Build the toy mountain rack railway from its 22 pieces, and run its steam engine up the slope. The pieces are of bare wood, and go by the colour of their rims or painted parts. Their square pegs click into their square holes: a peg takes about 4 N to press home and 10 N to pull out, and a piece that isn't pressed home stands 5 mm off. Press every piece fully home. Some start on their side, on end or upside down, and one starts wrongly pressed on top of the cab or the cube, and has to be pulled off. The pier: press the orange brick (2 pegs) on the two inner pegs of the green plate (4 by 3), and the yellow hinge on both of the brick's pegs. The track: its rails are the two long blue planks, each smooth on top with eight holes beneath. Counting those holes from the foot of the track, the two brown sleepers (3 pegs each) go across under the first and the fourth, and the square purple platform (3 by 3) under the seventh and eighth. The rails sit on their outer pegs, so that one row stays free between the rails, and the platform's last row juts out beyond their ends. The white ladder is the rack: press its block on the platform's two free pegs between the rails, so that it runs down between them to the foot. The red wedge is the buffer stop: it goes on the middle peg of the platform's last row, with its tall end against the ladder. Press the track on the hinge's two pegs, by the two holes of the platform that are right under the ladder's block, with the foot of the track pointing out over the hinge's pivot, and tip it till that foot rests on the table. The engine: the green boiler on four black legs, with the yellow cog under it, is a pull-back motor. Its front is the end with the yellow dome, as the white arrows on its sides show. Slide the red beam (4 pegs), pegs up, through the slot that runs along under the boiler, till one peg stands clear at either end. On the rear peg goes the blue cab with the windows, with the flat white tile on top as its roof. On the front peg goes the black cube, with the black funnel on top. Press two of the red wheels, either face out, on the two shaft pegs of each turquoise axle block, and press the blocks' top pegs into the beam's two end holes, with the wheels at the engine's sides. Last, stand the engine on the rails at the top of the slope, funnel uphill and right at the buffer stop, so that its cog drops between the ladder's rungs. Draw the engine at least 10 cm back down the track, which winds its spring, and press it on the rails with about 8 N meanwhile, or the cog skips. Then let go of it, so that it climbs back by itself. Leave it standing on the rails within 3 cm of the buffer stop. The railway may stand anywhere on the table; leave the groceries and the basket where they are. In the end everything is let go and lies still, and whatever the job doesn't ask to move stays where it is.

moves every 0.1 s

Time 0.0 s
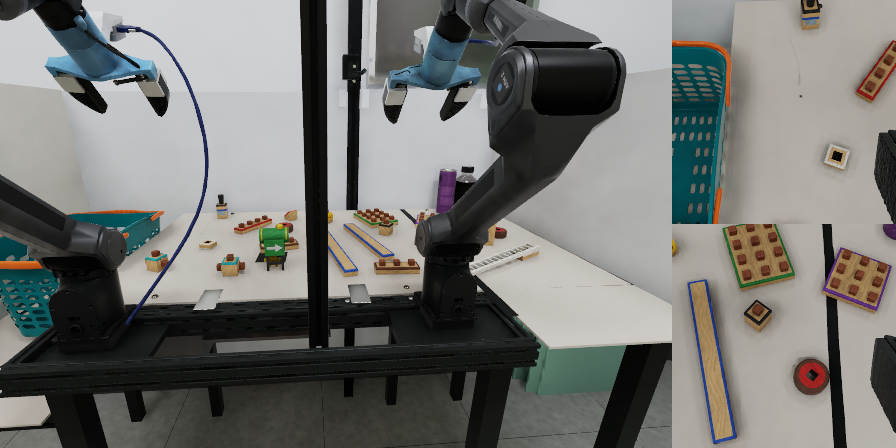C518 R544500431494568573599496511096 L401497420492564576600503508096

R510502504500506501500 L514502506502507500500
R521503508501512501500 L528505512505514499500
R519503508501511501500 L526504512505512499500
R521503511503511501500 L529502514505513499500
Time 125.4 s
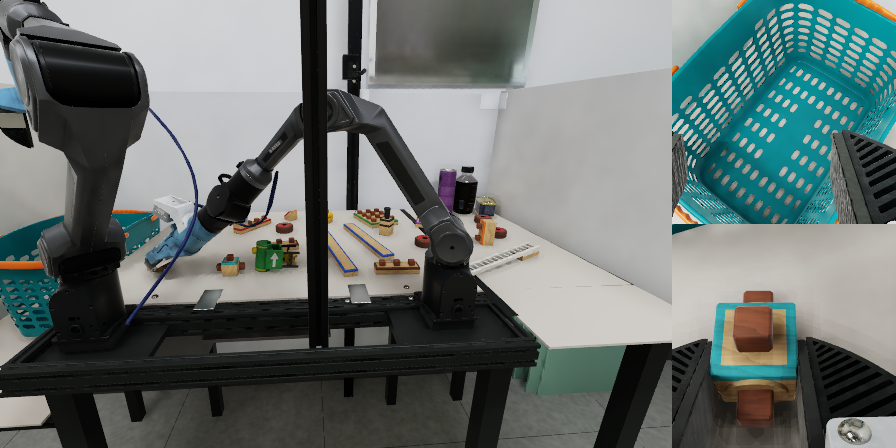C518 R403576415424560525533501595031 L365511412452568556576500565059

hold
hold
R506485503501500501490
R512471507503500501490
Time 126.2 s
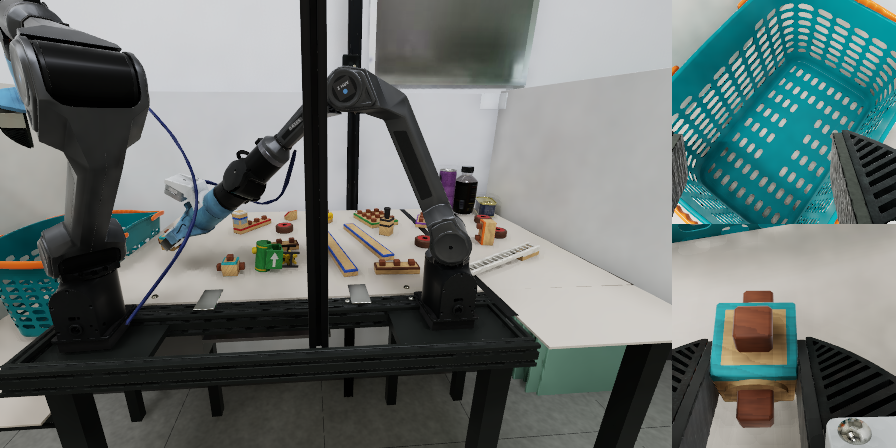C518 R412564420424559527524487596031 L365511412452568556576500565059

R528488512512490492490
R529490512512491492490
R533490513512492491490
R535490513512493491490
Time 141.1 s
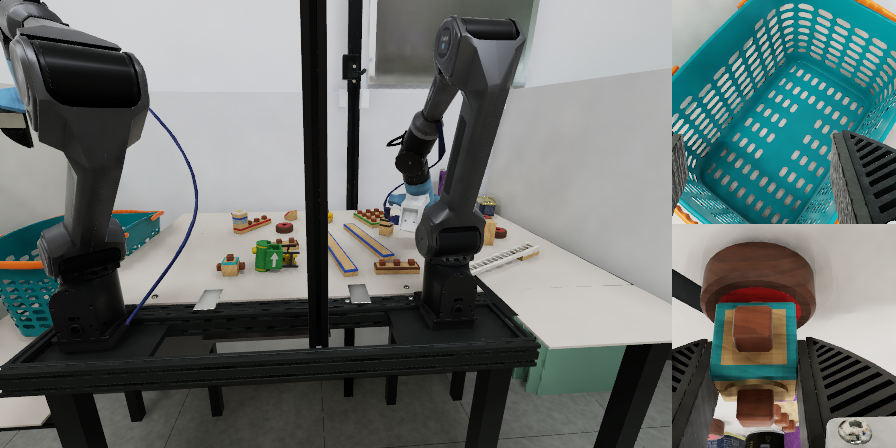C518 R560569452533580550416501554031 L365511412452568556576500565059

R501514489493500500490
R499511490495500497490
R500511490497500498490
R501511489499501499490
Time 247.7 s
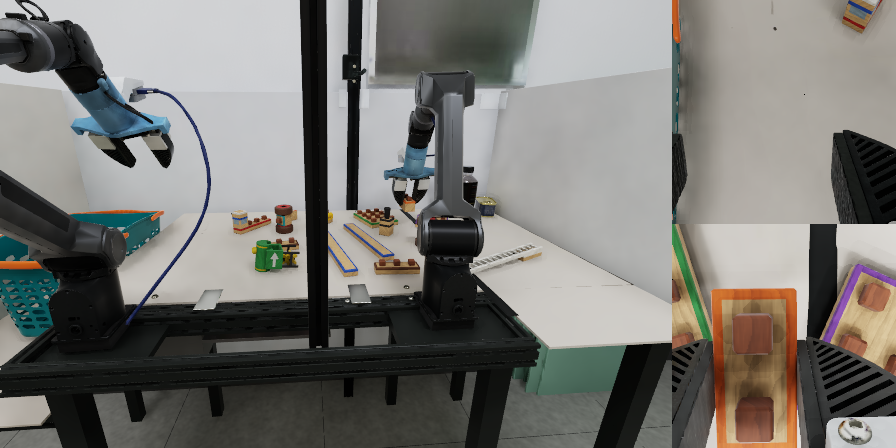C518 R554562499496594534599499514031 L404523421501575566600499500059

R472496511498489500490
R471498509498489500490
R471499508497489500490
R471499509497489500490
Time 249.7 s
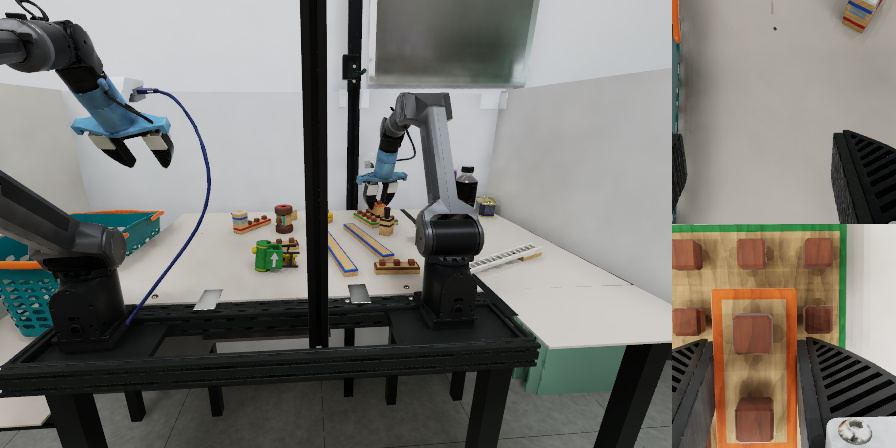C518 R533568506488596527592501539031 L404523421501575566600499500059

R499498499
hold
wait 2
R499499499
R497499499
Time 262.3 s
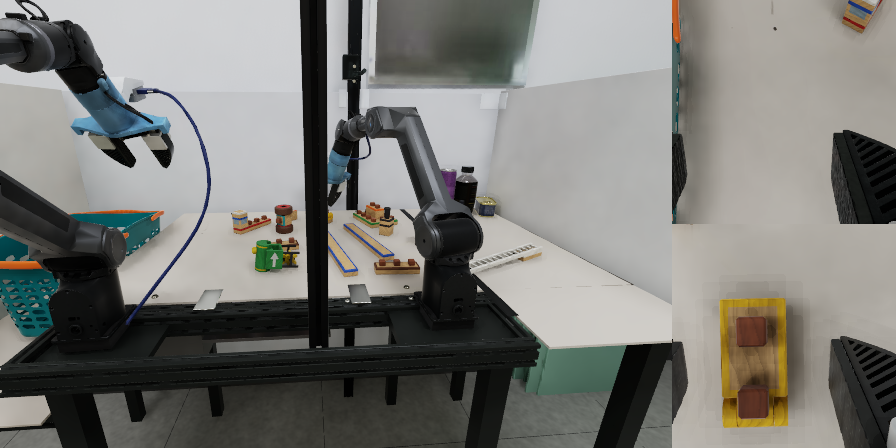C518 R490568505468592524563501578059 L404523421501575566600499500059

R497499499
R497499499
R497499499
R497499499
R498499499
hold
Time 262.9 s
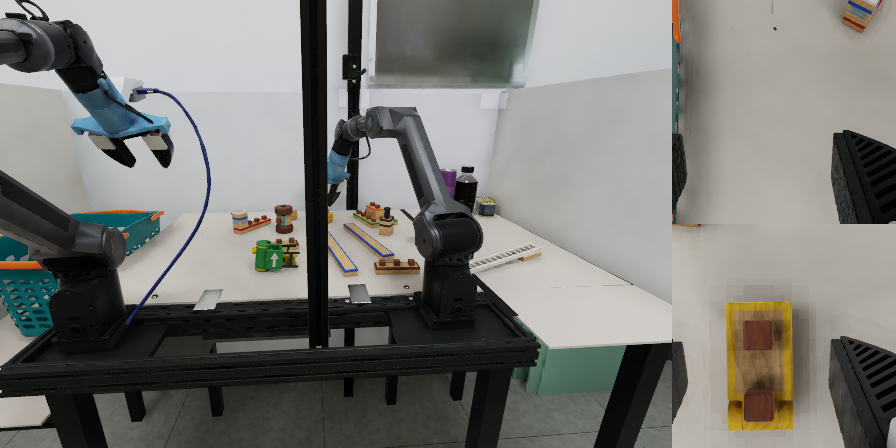C518 R489568505468592524562502579059 L404523421501575566600499500059

hold
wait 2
R500508500
R500514501
R500518500
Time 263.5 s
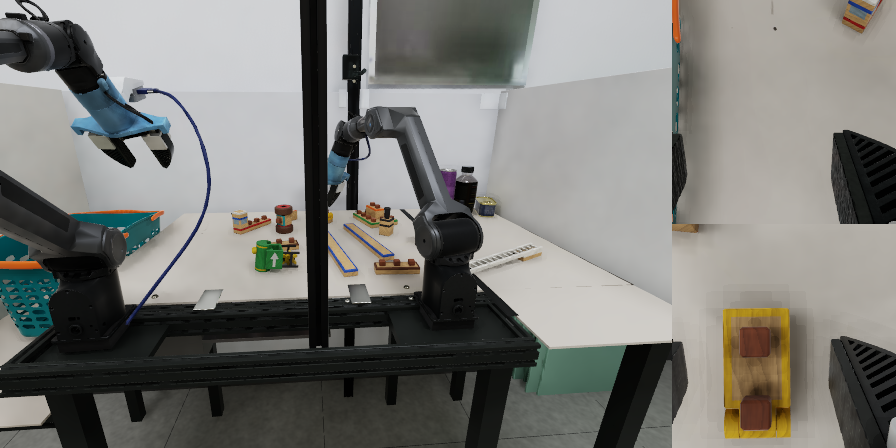C518 R488569506467591525562501579059 L404523421501575566600499500059

R500516498
R501516498
R501514498
R501514498
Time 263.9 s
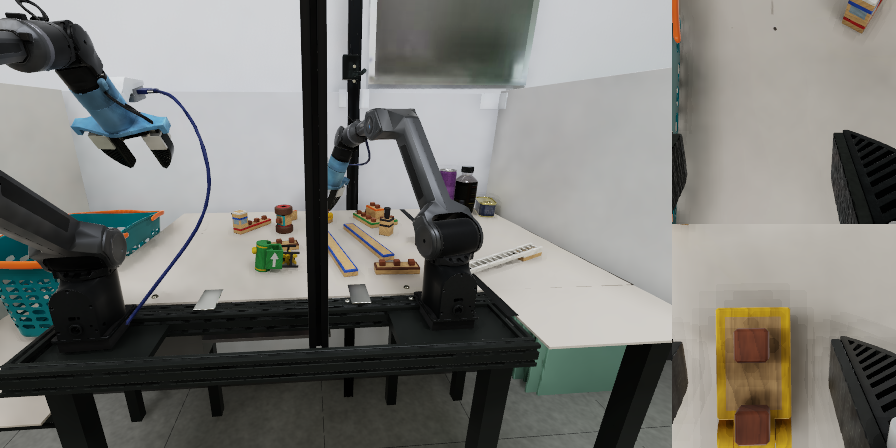C518 R488572506467591525562501579059 L404523421501575566600499500059

R501515498
R501515497
R501514497
R501512497
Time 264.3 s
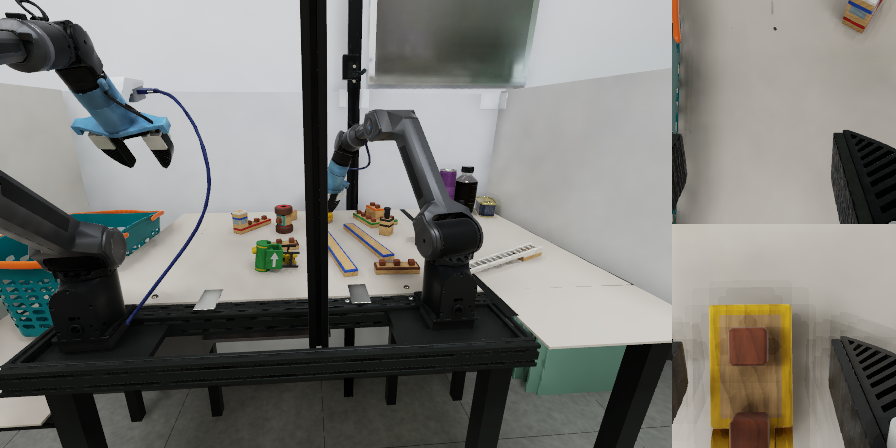C518 R488575506467591525562501579059 L404523421501575566600499500059

R501509497
R501507497
R501506497
R501505497
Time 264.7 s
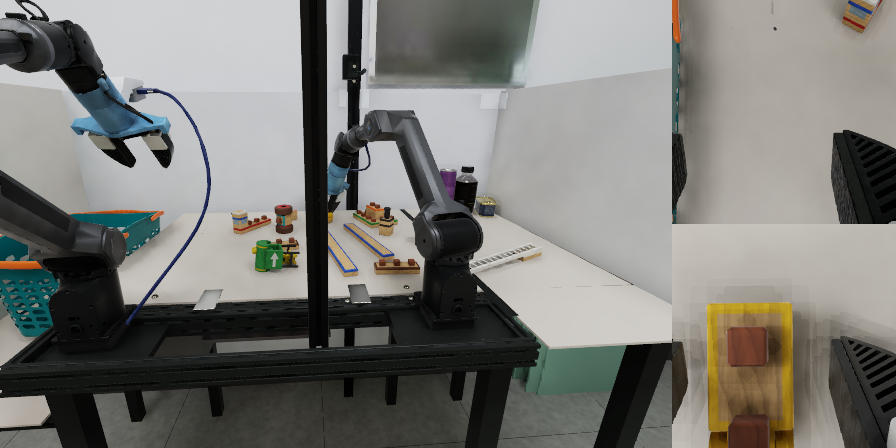C518 R488576506467591525562501579059 L404523421501575566600499500059

R501505498
R501503498
R501502499
hold
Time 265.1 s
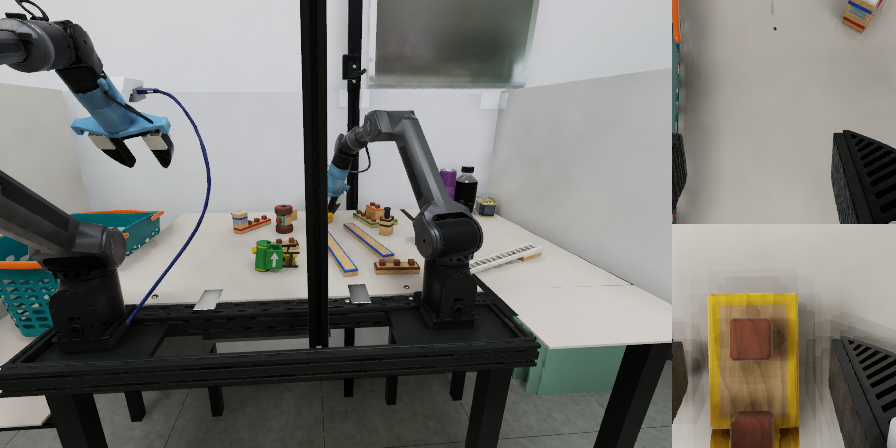C518 R489577505468592524562502579059 L404523421501575566600499500059

hold
hold
R500499501500500499460
R500499501500500499460
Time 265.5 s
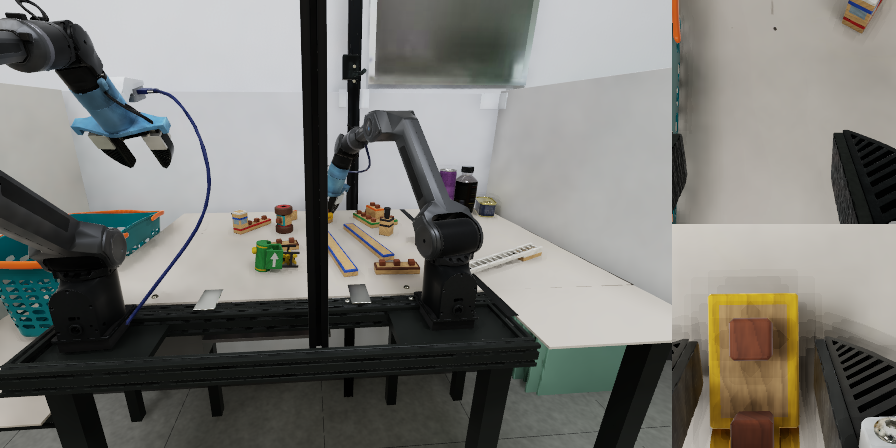C518 R489577505468592523562502579039 L404523421501575566600499500059

R500499500500500500460
R500498501500500500469
R500498501500500500469
R500498501500500500469
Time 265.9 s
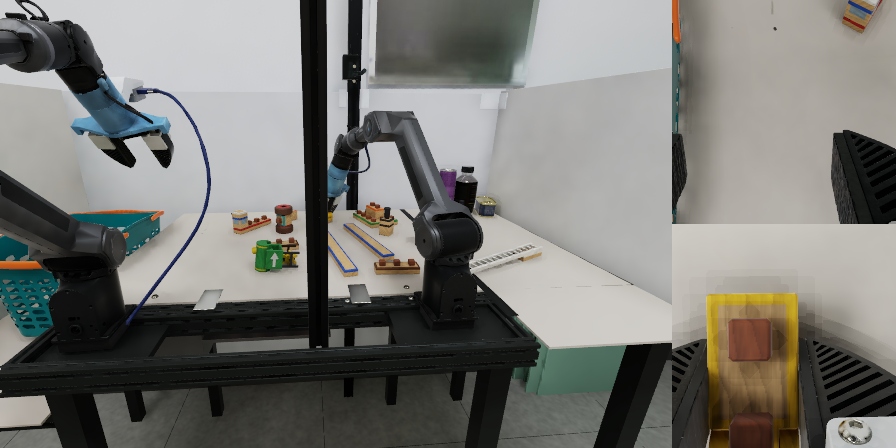C518 R488577505468592524562502579031 L404523421501575566600499500059

hold
hold
hold
hold
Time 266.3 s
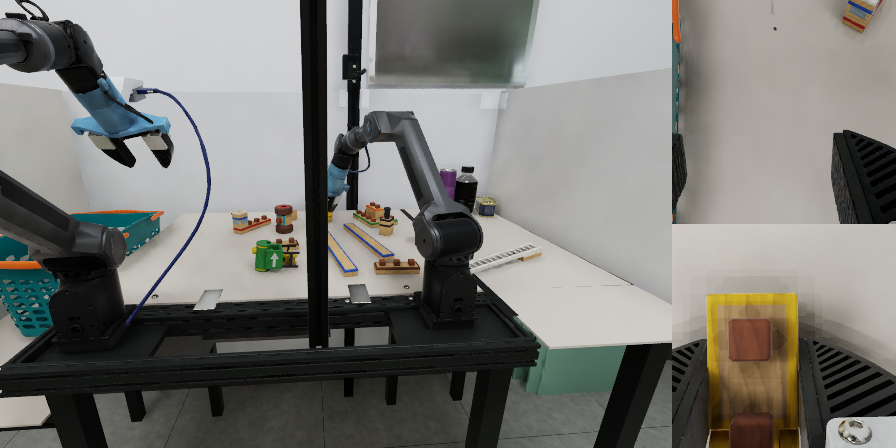C518 R488577505467592523562502579031 L404523421501575566600499500059

hold
R508486501501503500490
R515473502502505500490
R530465503502510500490
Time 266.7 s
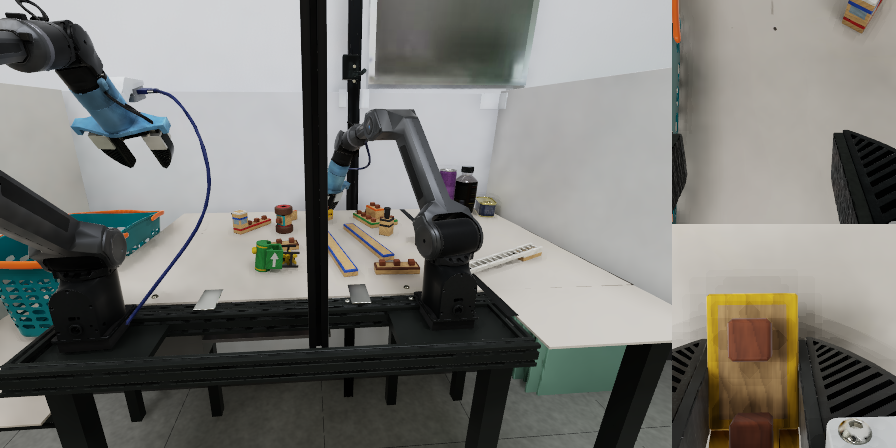C518 R490573505468591525563501578031 L404523421501575566600499500059

R543462504502514501490
R550469504501516501490
R551478502500516500490
R542485500500513500490
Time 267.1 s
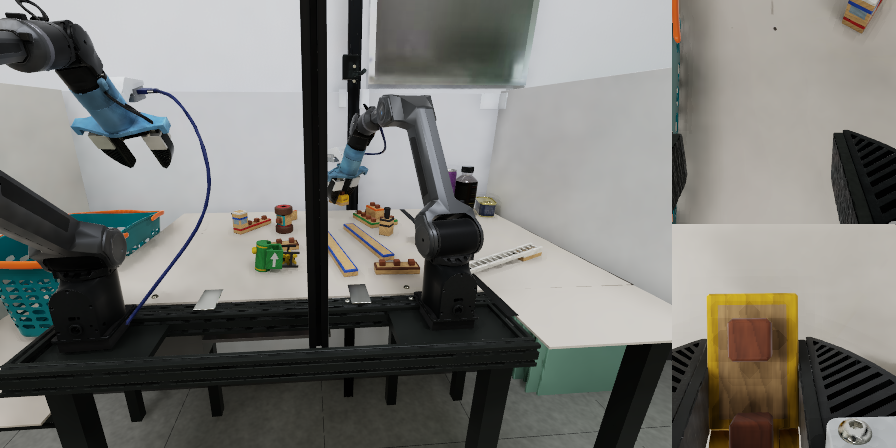C518 R502563507471591531573500568031 L404523421501575566600499500059

R540488498499513500490
R542488499500514500490
R540489499500513500490
R540491500500513500490
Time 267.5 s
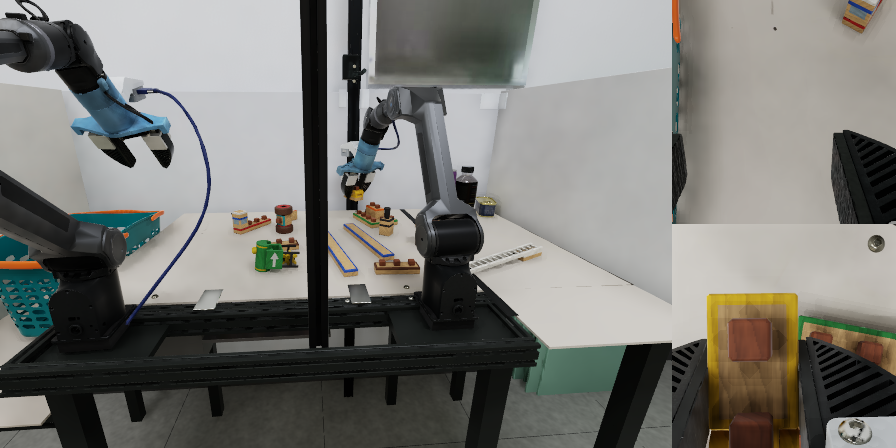C518 R514559507476591535582500557031 L404523421501575566600499500059

R537494500499512500490
R534497499499511500490
R529498498499510500490
R520499497499507500490
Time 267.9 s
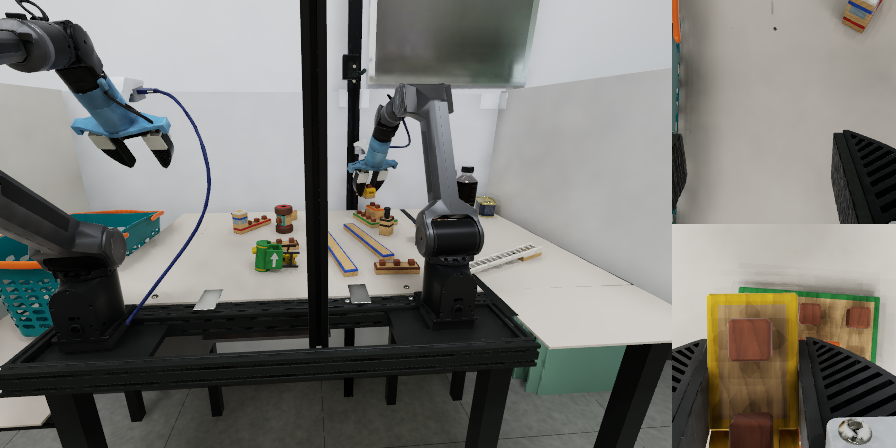C518 R525557508481591537589500546031 L404523421501575566600499500059

R515503498499505500490
R512506498499504500490
R512507498499503500490
R512507499499503500490
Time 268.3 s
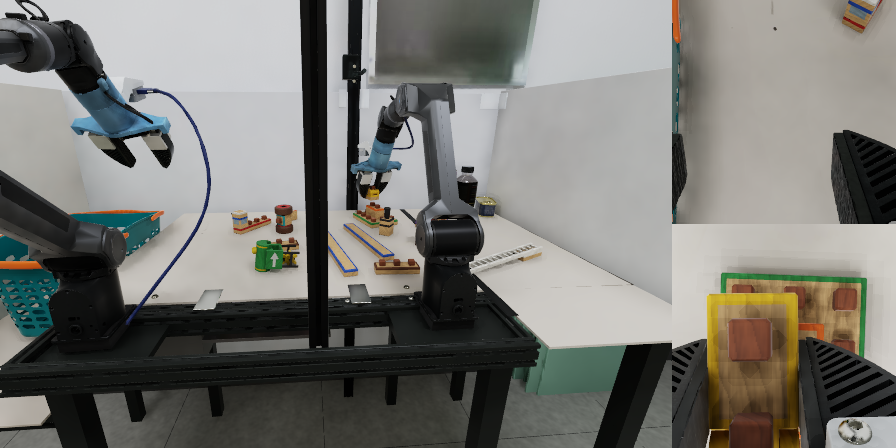C518 R527559507482592536590501543031 L404523421501575566600499500059

R511507501500503500490
R511508501500503500490
R511509501500503500490
R509508501500503500490
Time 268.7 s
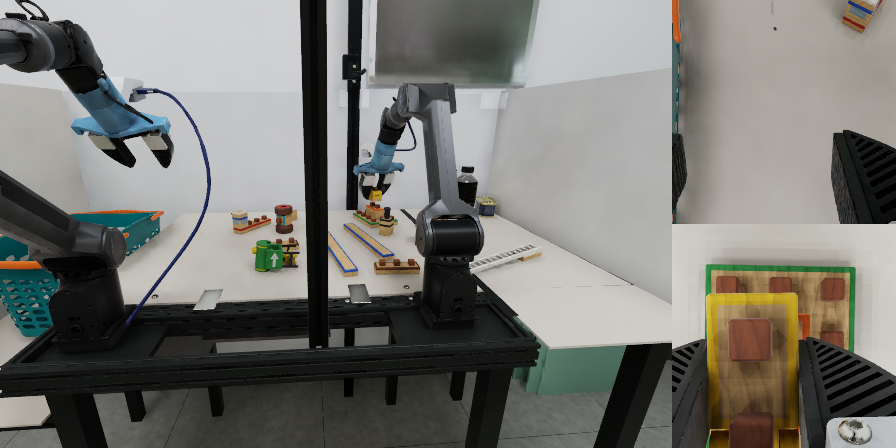C518 R529560507482592535591501542031 L404523421501575566600499500059

R507507501
R505505501
R505505501
R505504501
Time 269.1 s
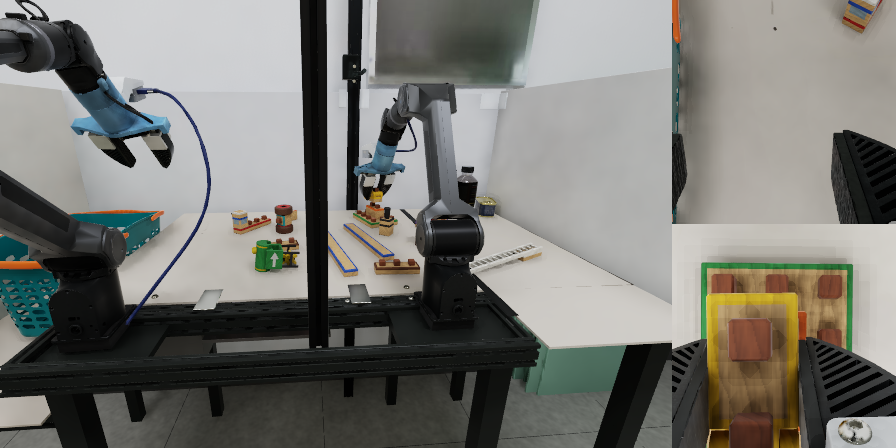C518 R530560507483592535591501541031 L404523421501575566600499500059

R505504501
R504503501
R503502501
hold
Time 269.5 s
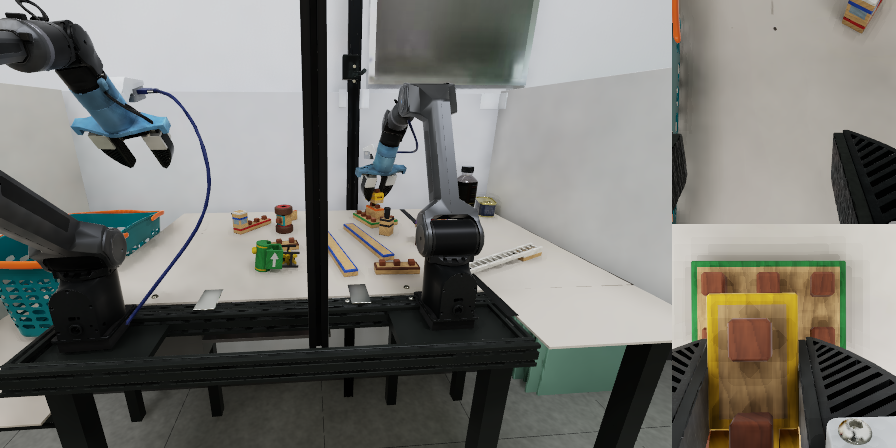C518 R531561507483592536592501540031 L404523421501575566600499500059

hold
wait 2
R501502499
R503502498
R503503498
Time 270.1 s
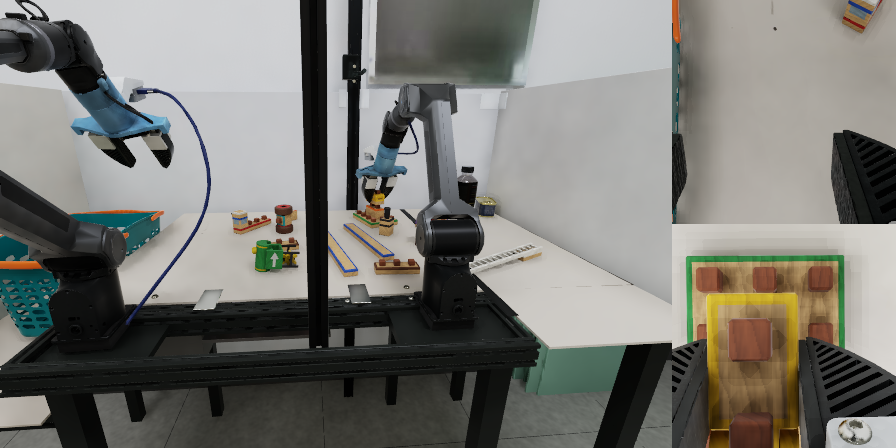C518 R532562506483592535592501539031 L404523421501575566600499500059

R502502499
R500500500
R499500500
R499501500
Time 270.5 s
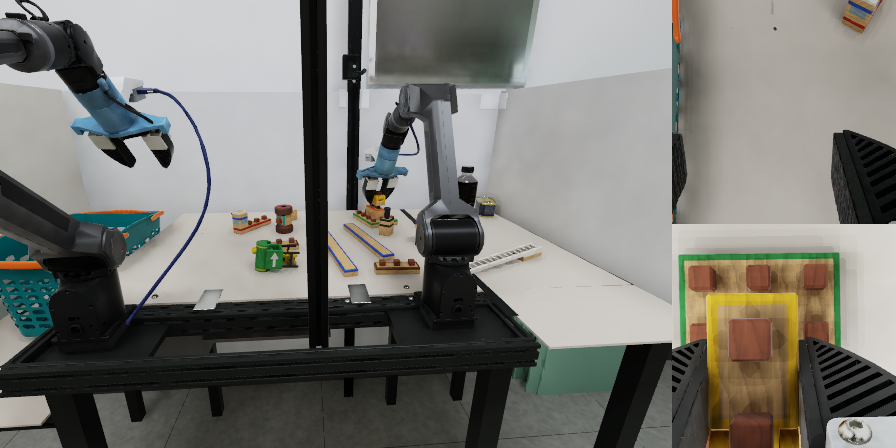C518 R532563507484592536592501539031 L404523421501575566600499500059

R499503499
R499504499
R499505500
R499505499
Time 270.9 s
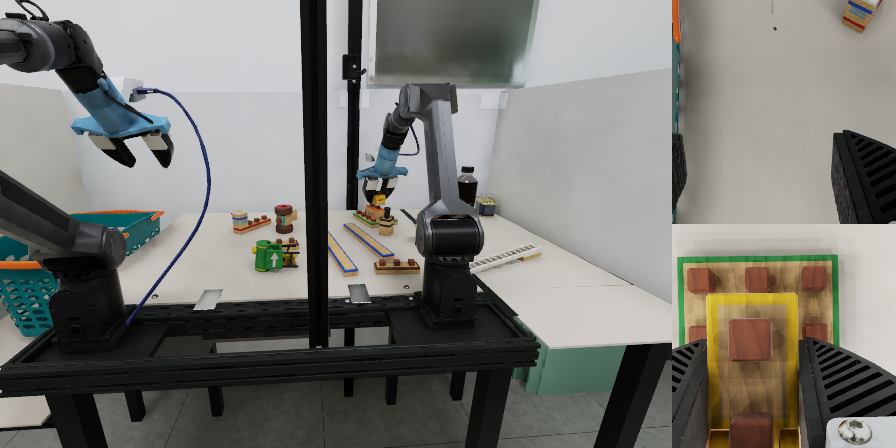C518 R532563507484592537592501539031 L404523421501575566600499500059

R499504499
R499504499
R499505499
R499505499
R499504499
R499504499
R499504499
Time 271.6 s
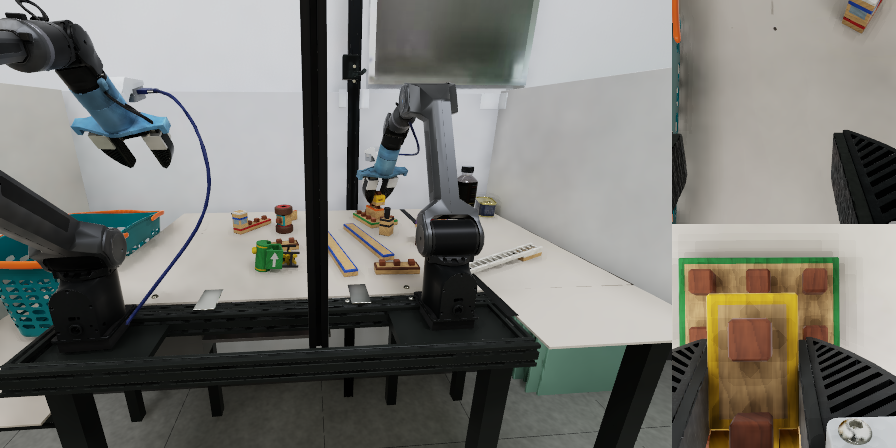C518 R532563507484591537592501540031 L404523421501575566600499500059

R499504499
R499503499
R500503498
R500503498
R500503498
R499503498
R500503499
R500502499
R500502499
R500502499
R500502499
R500502499
R500502499
R500502499
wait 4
R499496500
R499492501499500500490
R496490498
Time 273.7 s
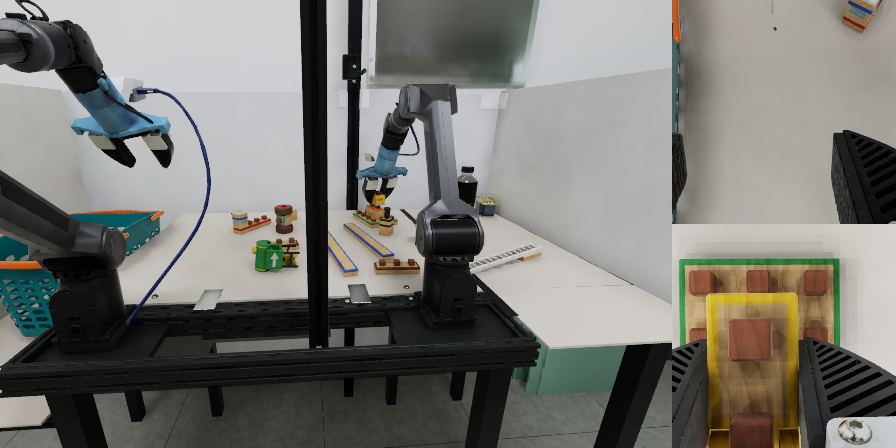C518 R532563507483591537592501540031 L404523421501575566600499500059

R493489495
R494490496
R496491496
R498492496
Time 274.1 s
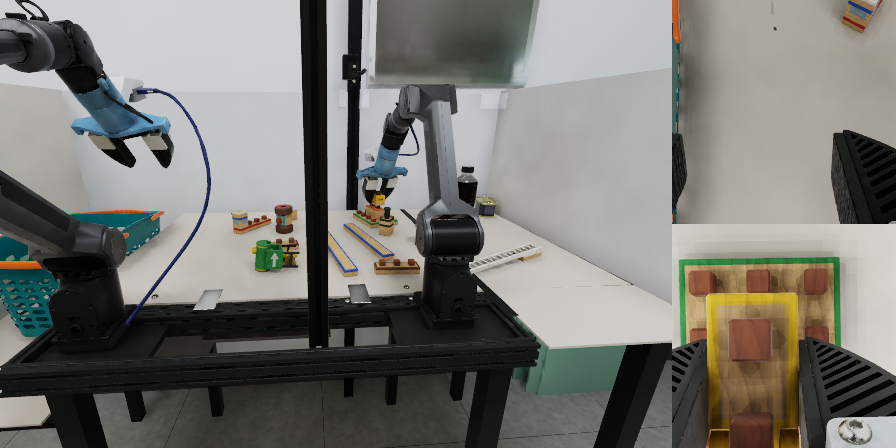C518 R532563507483592536592501539031 L404523421501575566600499500059

R501493497
R501494497
R501494497
R500495496
R499495497
R499496497
R499497497
R499498497
R499499497
R499500498
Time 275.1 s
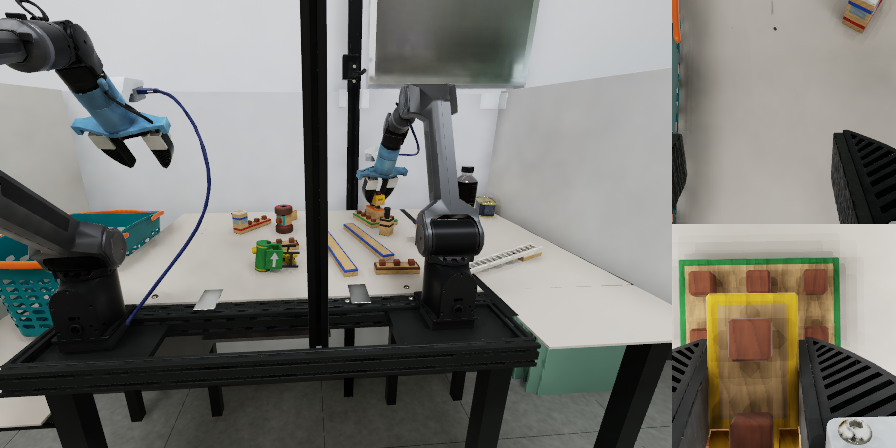C518 R532563507483591537592501539031 L404523421501575566600499500059

R499502498
R499501498
R499501498
R499501498
R499501498
R499501498
R499501498
R499501498
R499501498
R499501498
R499501498
R499501498
R499501498
R499501498
R500496500
R501491501501500500490
R497490500
R495489499500499500490
R492488498499499499490
R493488498
R495489499
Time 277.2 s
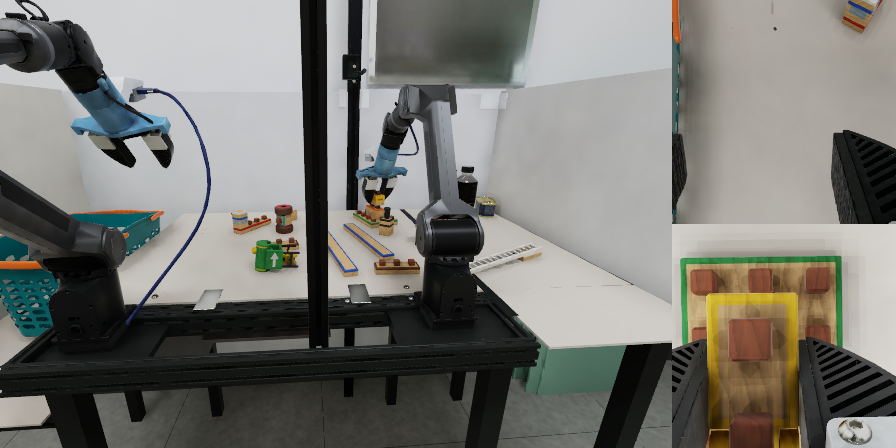C518 R532563507484592535592502539031 L404523421501575566600499500059

R497491500
R499490501
R501487503
R501487503
R500487502
R499487502
R499487502
R499487502
R499487502
R499488502
R499489502
R499490502
R500491502
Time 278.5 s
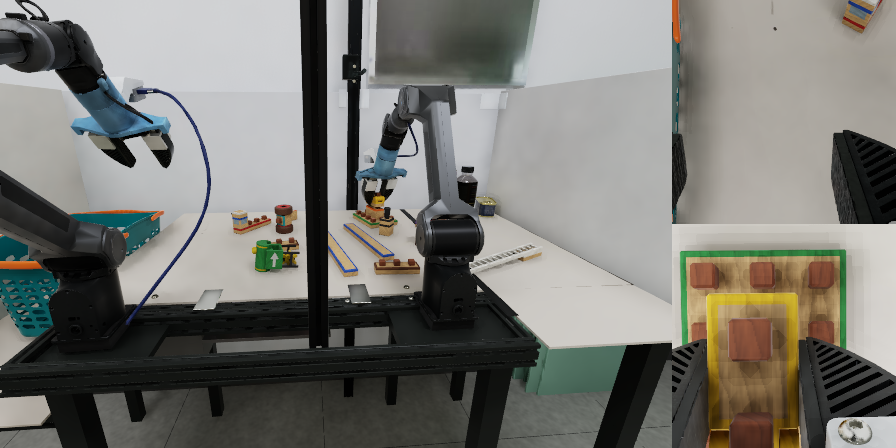C518 R531564506484593534592502539031 L404523421501575566600499500059

R500492502
R500494502
R500496502
R500497502
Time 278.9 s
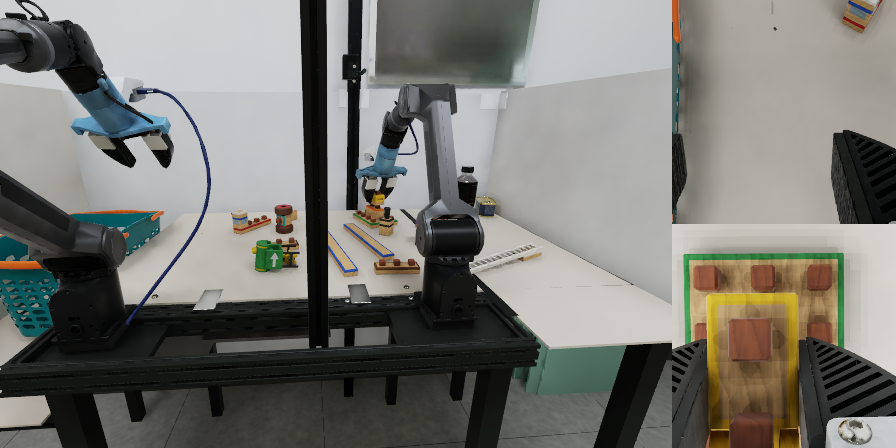C518 R531562506484592534592502539031 L404523421501575566600499500059

R500498502
R500498502
R500498502
R500498502
R500499502
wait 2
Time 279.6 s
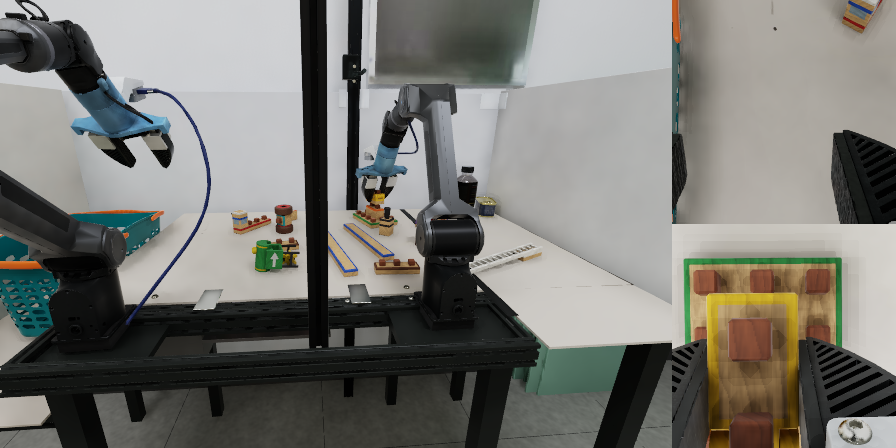C518 R531562507484592535592501539031 L404523421501575566600499500059

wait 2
R500500497
R499499495
R500500496
R501502496
R502505497
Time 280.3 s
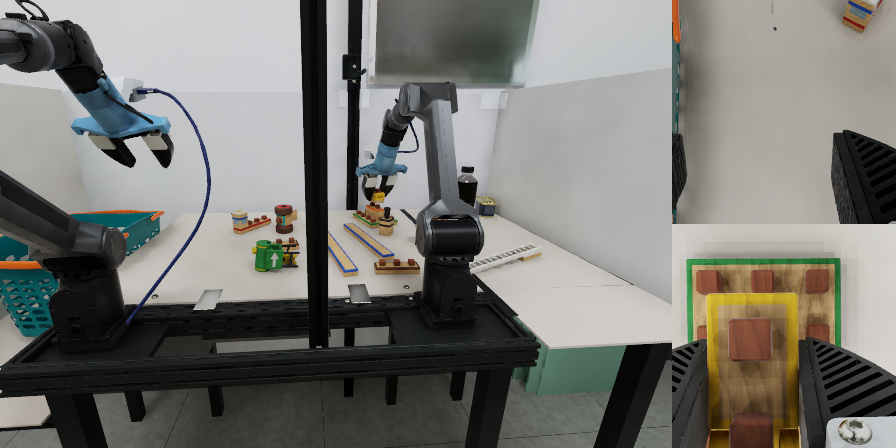C518 R531561506484592535592501539031 L404523421501575566600499500059

R501506497
R500506498
R500506499
R500506500
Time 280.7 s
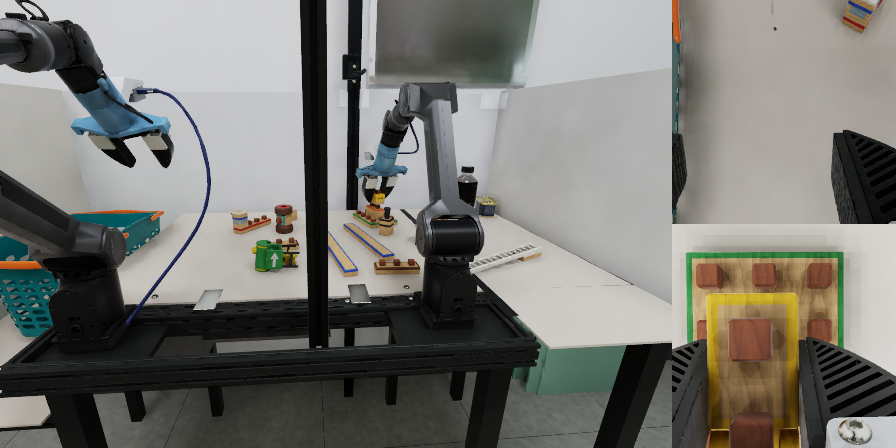C518 R531562506484592535592501540031 L404523421501575566600499500059

R500506501
R500508501
R500509501
R500509500
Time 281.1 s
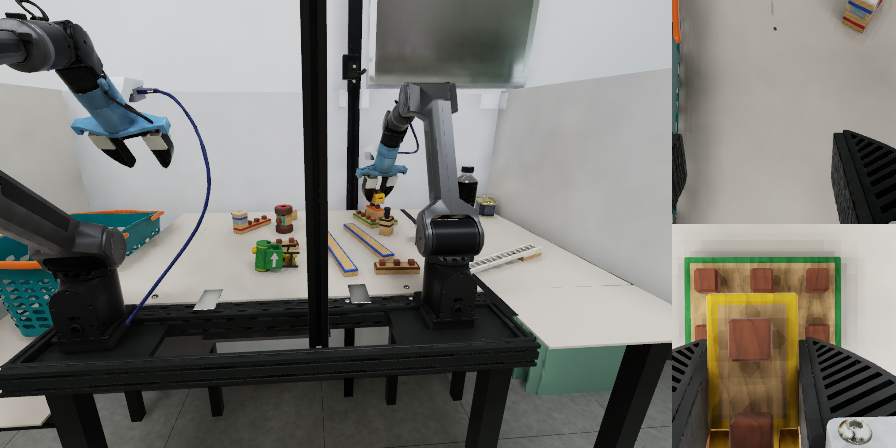C518 R532561506484592536592501540031 L404523421501575566600499500059

R500509500
R500509499
R500508499
R500508499
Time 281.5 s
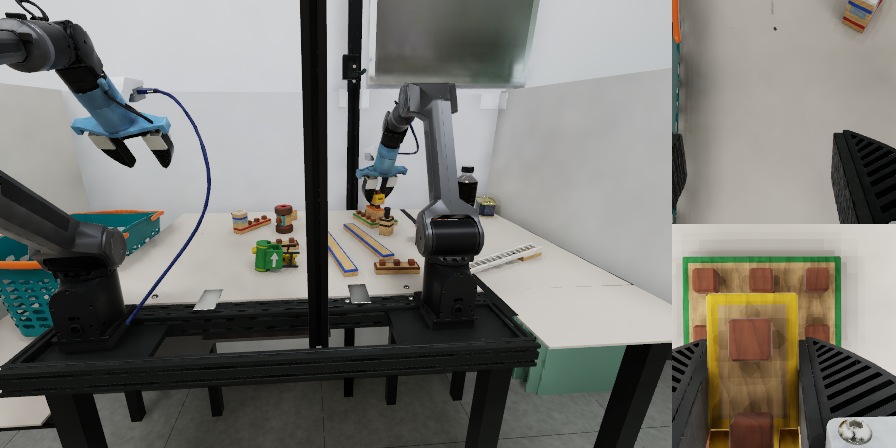C518 R532562506484592536592501540031 L404523421501575566600499500059

R500507499
R500505499
R500503500
hold
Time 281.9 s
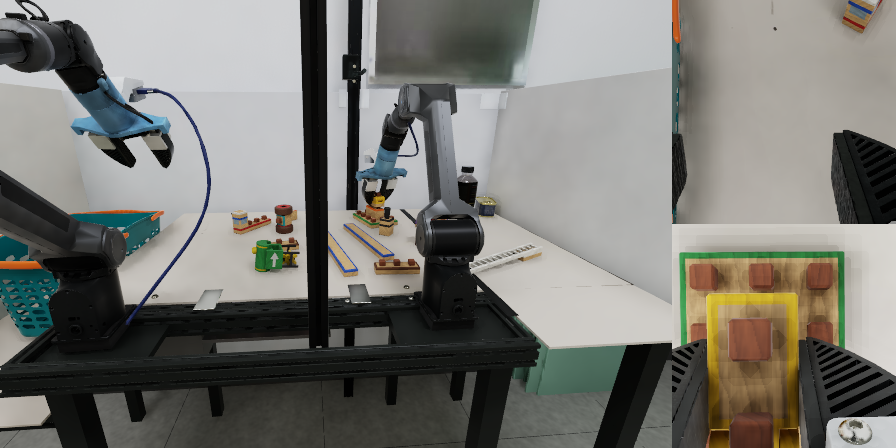C518 R532564506484592535592501539031 L404523421501575566600499500059

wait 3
R501506498498500500490
R502514497497500500490
R502520493497500500490
R502525489496499500490
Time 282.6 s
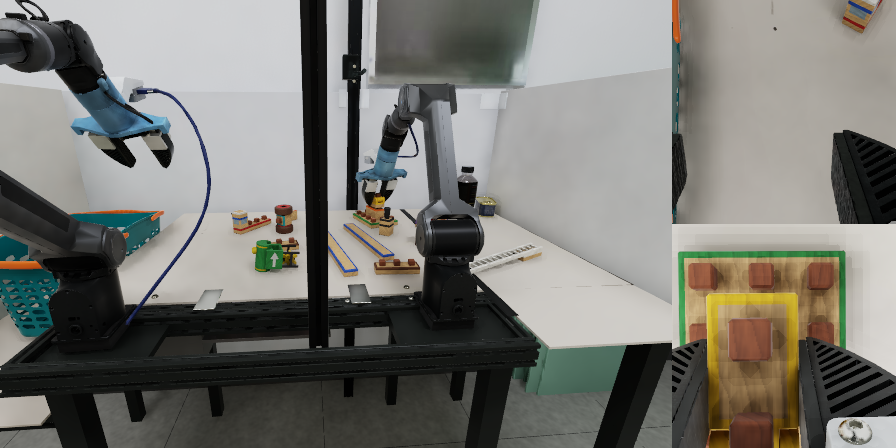C518 R532564506484592536592501540031 L404523421501575566600499500059

R502524491494499501490
R503523492491500501490
R501522492490500499490
R498522492491500497490
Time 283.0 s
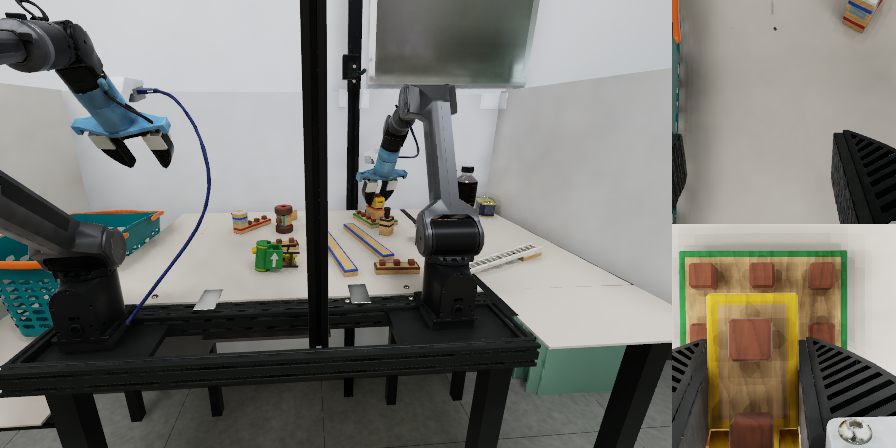C518 R532565506483592534592502540031 L404523421501575566600499500059

R497522491494500497490
R499521490497500496490
R501522491496500499490
R503522491494500501490
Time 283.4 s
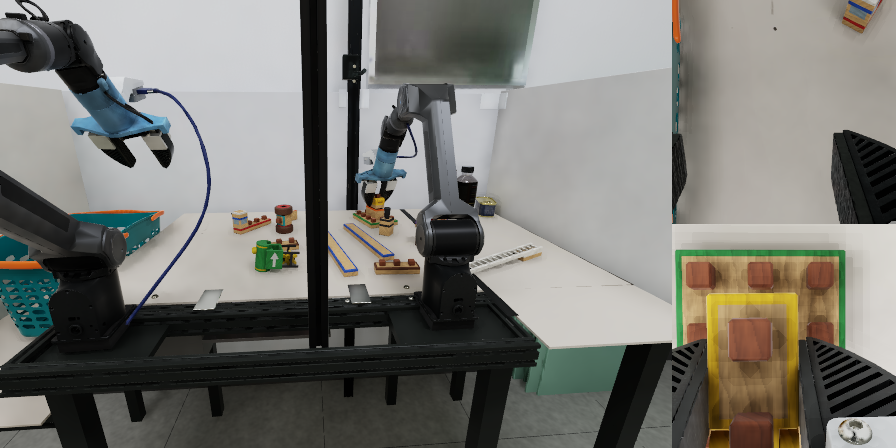C518 R532565506485592536592499540031 L404523421501575566600499500059

R503521491493500501490
R501521491493500501490
R500508496497500501490
R499496501500500502490
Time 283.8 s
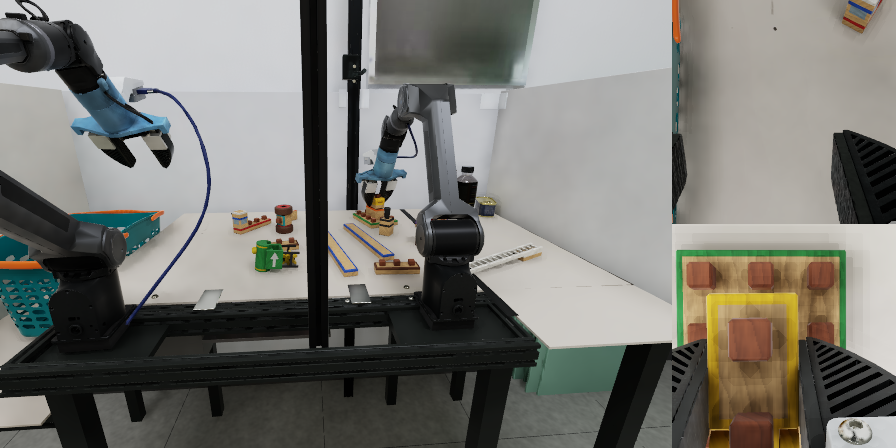C518 R532565506485592536592500540031 L404523421501575566600499500059

R499498501
hold
hold
R499502500
R499502500
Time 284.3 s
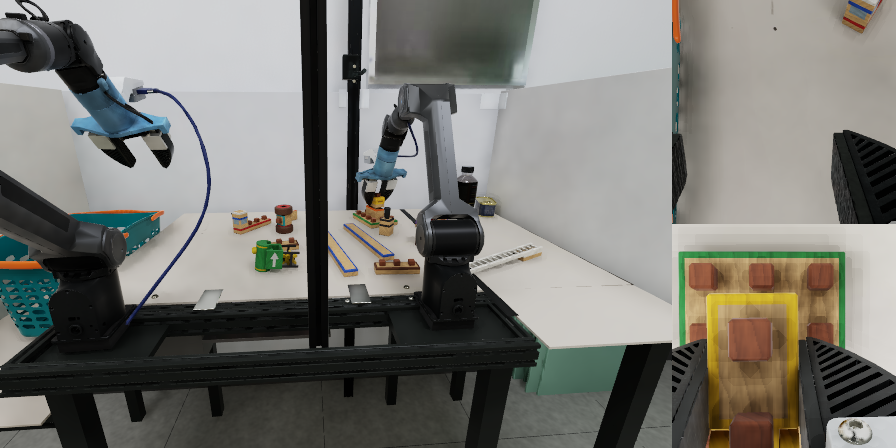C518 R532564506484592536592500540031 L404523421501575566600499500059

hold
hold
hold
hold
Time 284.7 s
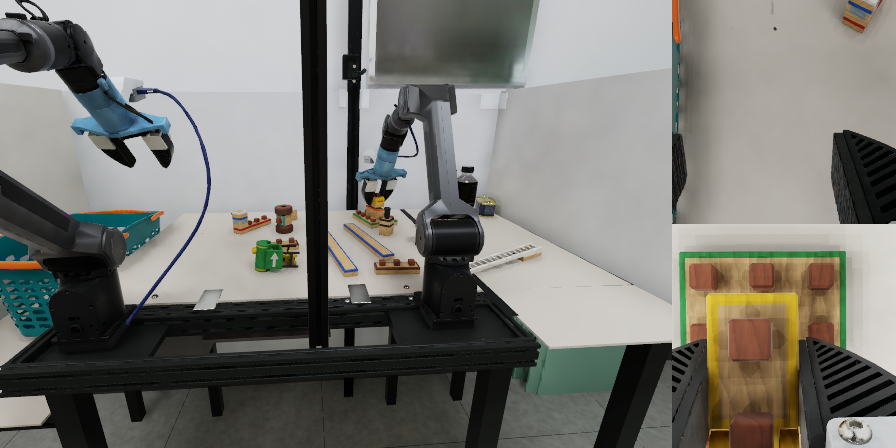C518 R531564506483592535592501540031 L404523421501575566600499500059

hold
R500507497
R501514495498500499490
R503521491
R503528486498500500490
R503527488494500501490
